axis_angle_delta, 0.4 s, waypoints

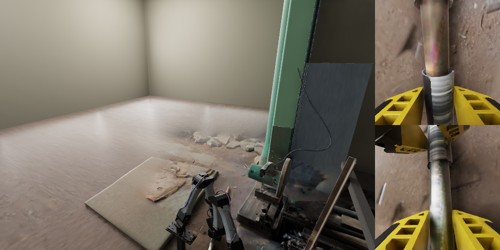R 219 51 28, 60 30 -74, 25 -95 -18, 27. L 330 83 28, 25 -18 -95, 24 -94 24, 35. Camera -830 -450 1262, 77 55 -31, 58 -81 0

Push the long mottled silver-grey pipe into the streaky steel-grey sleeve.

right position: 0.1 0.0 0.1; rotation: 0.27 -0.27 -0.93 0.7; gripper: 1.2
left position: -0.2 0.0 0.2; rotation: 0.83 0.53 -0.15 0.4; gripper: 2.1
